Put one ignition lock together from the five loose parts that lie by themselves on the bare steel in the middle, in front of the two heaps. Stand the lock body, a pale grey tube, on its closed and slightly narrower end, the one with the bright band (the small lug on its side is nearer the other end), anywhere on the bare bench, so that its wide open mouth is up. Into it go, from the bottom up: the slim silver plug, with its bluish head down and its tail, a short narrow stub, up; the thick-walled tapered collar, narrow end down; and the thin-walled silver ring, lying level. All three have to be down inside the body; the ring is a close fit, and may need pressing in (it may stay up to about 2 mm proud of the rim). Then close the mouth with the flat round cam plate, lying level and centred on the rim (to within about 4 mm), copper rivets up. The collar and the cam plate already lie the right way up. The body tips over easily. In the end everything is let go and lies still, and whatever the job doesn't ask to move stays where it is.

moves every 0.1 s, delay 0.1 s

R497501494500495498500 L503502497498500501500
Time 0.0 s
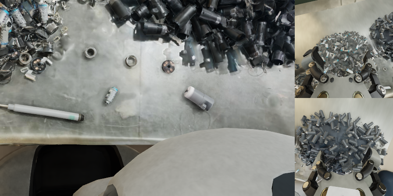C570 R635625366480582554595503531121e673603263 L466616335518554582598501478121e449629222

R495502489500490496500 L507503494496500501500
R493503483500485494494 L511504491494501502494e479481496
R492504479500483493494e513486487 L512504490492501503494e473474496
R491504477500482493492e514483487 L513508487490501504491
R495503478500482492495 L516508487490501504494
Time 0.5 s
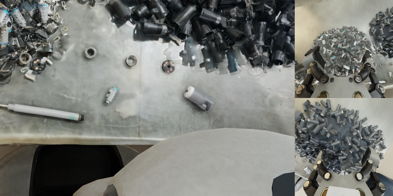C570 R630627357474584548583494555115e676600259 L470619330516565574598501478114e443622222

R493502479500482492494 L517506487491502503492e478472504
R491503478500481493500 L516505487491502503495e475465504
R491503478500481493494e508487491 L513507486490501505493
R492504478500482493500e508486491 L516507486490501504495
R493502479501482492494 L517506487490501504492e486470513
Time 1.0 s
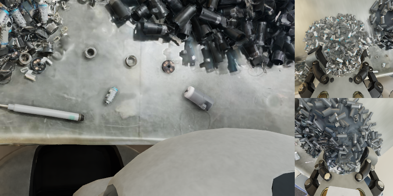C570 R626629346470587538559485580107e679596255 L478623323514578561597501477103e435611225

R492502479501482493500 L516506487490502504494e485467514
R491503478500481493494 L513506487491502504492
R491503478500481492500 L515506487490501503495
R490503478500482493494e504488496 L516506487490501503493e492466518
R490503478500482493500e505486496 L514505488491501504495
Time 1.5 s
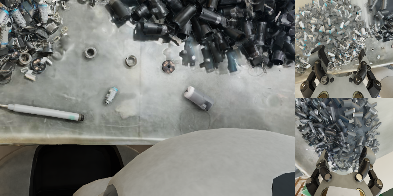C570 R621630335470591529527479594099e681593253 L487627316512589545597500475093e431598233

R493502478500481492494 L513505488491501504492
R492502479501481492500 L515505488490501504494e499467520
R491502479501482493494 L513505488491501504492
R490503478500481493500 L512504489491501504495
R490503478500481493494e502487500 L514505488490501504493
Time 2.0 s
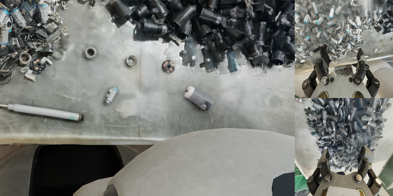C570 R617632324474594520491477597091e682589252 L495631309507596528596501473081e430584243

R490503478500481493500e502485500 L515504489491501504495
R491501478501484491494 L515505488491501503492
R495500488501489496500 L508503494495501502495
R492502487501489496500e500432494 L508503493495501502500
R500499493500490497500e494410491 L506502495496500502500e505485509
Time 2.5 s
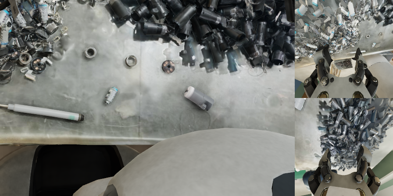C570 R612634316478596515467479592085e682579253 L500634304503599514596501472073e434575252

R501498486500484494500e483395491 L510503493494501502495
R504499480500480491500e476397489 L512505491492500503495
R508500474501477488493e472404487 L516507487490501503492
R511500470501476486493e471418486 L515506487490501503495
R510501471501476487492e475441488 L515506487490501503492
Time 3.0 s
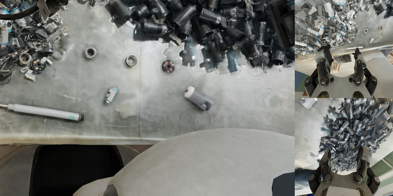C570 R607635307482598509440482578079e677554253 L507636298499600499596500472065e439570260

R502502477502480490495 L515507487490501503495
R494505480502481493494 L518509485491501503491
R491506478501480495500e492489501 L519510484491501503494
R491506480502480496495 L521512482492502501491e519494517
R492507481502480496500 L521514482493502500494e517495515
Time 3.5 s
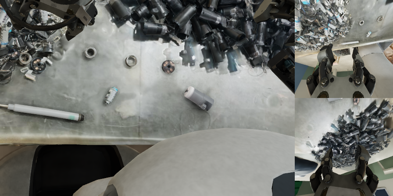C570 R606637298492599509415488551071e670540251 L517641290496598482595499470053e447567269

R491508480502480498495e495493500 L519515484496502499491
R491509480502480499500e492489498 L519515484499502497494
R495510481503480498495 L520517482501503495493
R494511482503480499500 L520518482502503494495e503506503
R493512482501480501495e489487499 L518518483504503494494e500505501
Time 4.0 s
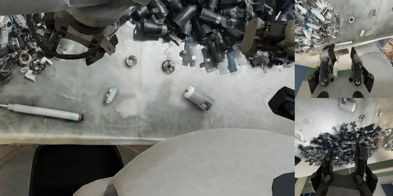C570 R602642289491599512402489516065e668538251 L527649282502598482594492467042e451570273

R493512483500481501500e485483500 L514516485506503494500
R498512486499481500500 L514515486507502493500
R497512485497480502500 L512515488507502493500
R497513486497481503500 L511514488507502493500
R497514487498482504500 L511513488507502493500
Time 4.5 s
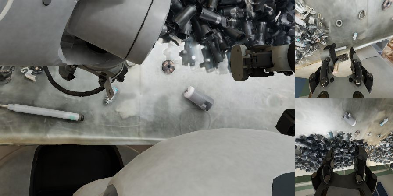C570 R599647283483598505403484481062e665535251 L534657277513599495592487462038e449576272

R496515487499482506494 L511513488507502493494e495509495
R497515487500482507494 L510514488506501493494
R497514487501482507495 L509513488506501494494
R497514488501483508500 L508513488506501494500
R496515488503484508500 L507511490505502495500
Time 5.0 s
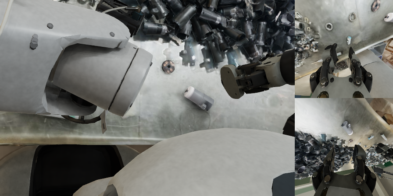C570 R596654277470595499418474449056e667538253 L539663273525596509589481458031e447581270

R496515489504484508500 L506511490504502495500
R496515488505483508500 L507509492504501496500
R496514487505485507500 L506508491503501497500
R498509490502491504500e497502507 L504505494
R498508492502493503494e494499508 L502504495501501498500
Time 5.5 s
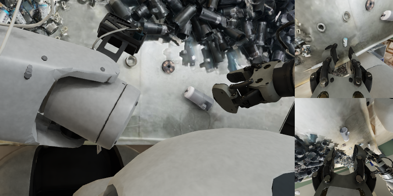C570 R594660273459591498438470428056e669542256 L542667270531594514587479455031e447585269

R499509493504491502494 L503503497
R499509491503492502500 L502503496501500499500
R498507492503493502500 L502502497502500499500e503496503
R499504495501496501500e487493510 L501502497e503493504
R499504495501496501500e483490512 L501501498
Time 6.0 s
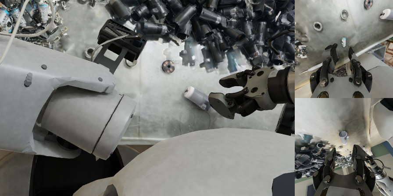C570 R593663271455589498448472419051e666542259 L543668269533593517586478454031e447586269

R500506494502494500500 L502501499501501499500
R500506493502494501500 L502502499501501498500
R499505495502495501500e484494512 L502502498
R500503497e484493510 L501502498e503496503
R502502496 Le503495503
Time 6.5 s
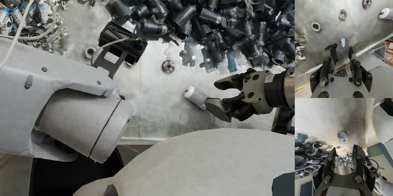C570 R593665270454589498456475414051e661540263 L544669269535592517585477453031e448585270

R501501498
hold
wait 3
R499508499501500500500 L501504501504499500500
R498517499502501499500 L501509502507499500500
R498519498502501499500e479509526 L502513497507500501500
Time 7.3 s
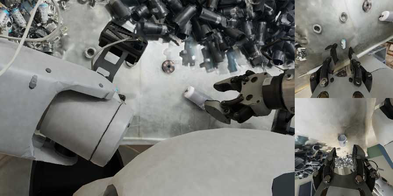C570 R593668270455589500455477414051e658541267 L545670270535591523586479453031e451584272

R498518498502500499500e472506527 L501513498507500501500e528488523
R502516498501499497491 L500511501506500501489
R501513498501500498491 L499509500505500501489
R499506501501500500472e485502510 L500506499502500501478e513498508
R499502500500500500476e486498507 L499503497500500501484e508496505
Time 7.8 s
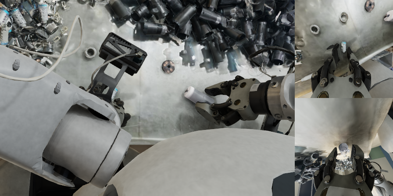C570 R591674269455589503454479414035e651545275 L545675269534589531586484452014e458583278

R502501501500500499485 L500500501501500500491
R502501501500500499487
R502501501500500499487
R502501500500500499487
R501499500496504500490 L500495500497498499490
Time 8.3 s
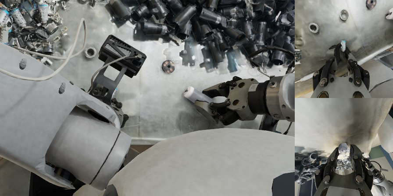C570 R591674269455589503454480414033e648544276 L545675270533589532586485452010e459581279

R499496500492507500490 L501490500493495498490
R497492503489511500490e495490496 L501484502491491497490
R495489505488513501490e496489495 L502482502489490496490e491478495
R495490504487512500490 L502482502488489495490e493474496
R494491504487512500490 L501483505489489496490
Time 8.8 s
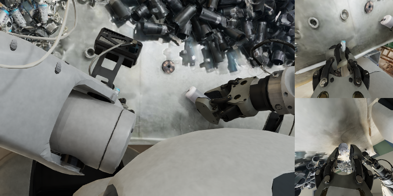C570 R590671268455589491439462431033e648541275 L546669269535592520591472469010e456576277

R493491505487513501490 L502485503489489496490
R492492505487513501490 L503486503489489495490
R491494505487513501490 L503487504488489495490e493484493
R491495504487513502490 L503488504488489496490e495482495
R491496503487513502490 L502489505489490497490
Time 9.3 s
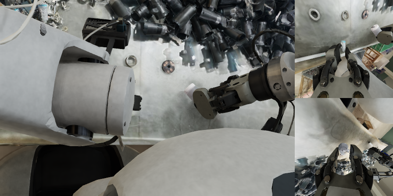C570 R587668268451585480426448458033e649542274 L547662269539592507592461494010e451570273

R490496503486513501490 L503489503488489496490
R489497503486513501490 L503489504488489495490
R489498503487513501490 L504489503488489495490
R490498502486513501490 L504490502487489496490e494496494
R490498502486513501490 L504491501487489496490e495496495
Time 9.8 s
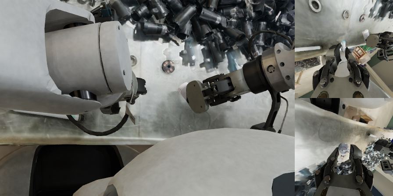C570 R582666268445578471420441492033e651546276 L549657269547588494587455520010e447568269

R490498503486513501490 L502491503488489496490
R490498503486514501490 L503492502488489495490
R490498503486514501490 L504493503488489495490
R490498502486513501490 L503494501487489496490
R490499502486513501490 L503494501487489496490
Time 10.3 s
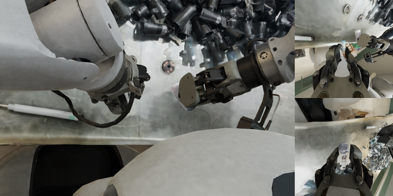C570 R577665269437570467423443527033e653551277 L551653269555582485578457546010e444569266

R490499502486513501490 L503495501487489495490
R490498502486513501490 L503497501487489495490
R490498503486514501490 L502498501487489496490
R490499502486514501490 L503498501487489496490
R491499502486513502490 L503498501487489496490
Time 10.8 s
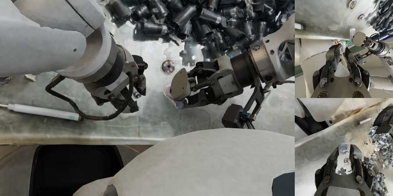C570 R572665269428561466433454558033e655557279 L553651270565573479563464569010e442572264

R491499502486513502490 L502500500487489495490
R492500502486514501490 L502501500487489495490
R492500501485514501490 L501502500486489496490
R492500502485513501490 L502502500487489496490
R493501503486513501490 L502503501487489496490
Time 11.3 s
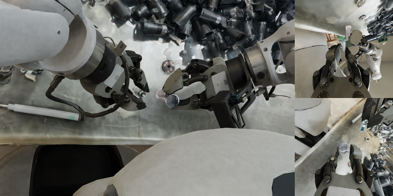C570 R568665269420551470451472582033e658563279 L554651270575562477546477586010e440576261

R493502502486513501490 L502503499486489496490
R496501501492508501490 L500502500492493497490
R496501502492508501490e508511496 L500502500492494497490e496510494
R495501503488512501490 L502502501489491496490
R497501502492509501490 L501502500492493498490
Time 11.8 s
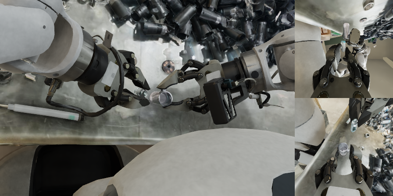C570 R565665270414545476468490594033e661569278 L555651270582553478531491595010e438579259

R497501501493507500490 L500502499493494498490
R495501501490509501490 L501501500491493497490
R496500499493506501490 L500502499493495498490
R499500500498502501490
R499498501
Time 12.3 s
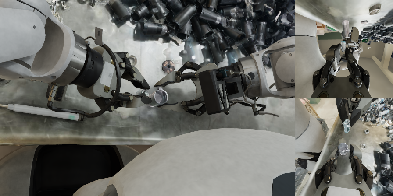C570 R564666270412543480478500597033e663572278 L556652270585549479524499597010e437582258

hold
R499499502
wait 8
R500502500
R500504499
R500505499
R500505498
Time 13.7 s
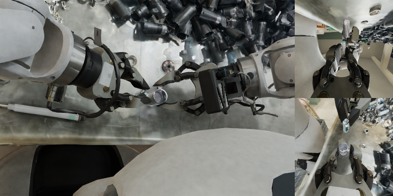C570 R564667270411542480478500598033e663573278 L556652270585548479524500597010e437582258

R500503499
R500502499
R501502499
R501502499
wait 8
R501501500500500499516
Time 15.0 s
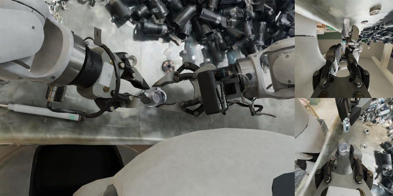C570 R564667270411541480478499598033e662574278 L556652270585548479524500597010e437582258

R501501500500500499516
R500500500500500500513
R499498500
R499498500
R499498500
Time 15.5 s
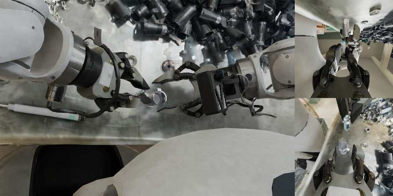C570 R564668270412542480478499598048e663572277 L556652270585548479524500597010e438582258

R499498500
R508492502500500498500 L504501500
R517487504501499496500 L509502500
R521484509503498494500 L512502499
R521484511504497492500 L512502499
R515487515505496488500 L511502499
R508490518505496485500 L511502499
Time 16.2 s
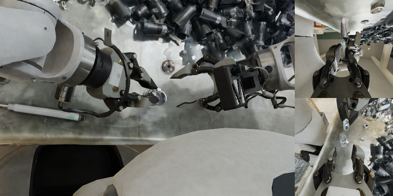C570 R574663274419555479474499597048e664561273 L560653270585548480523500597010e440583262

R503492519506494485494 L510502499
R501492518506493485494e483475502 L509502499
R501494518506494484493e481477503 L508501499
R501493518506495487500 L507501499
R500495512504496491500 L505501499
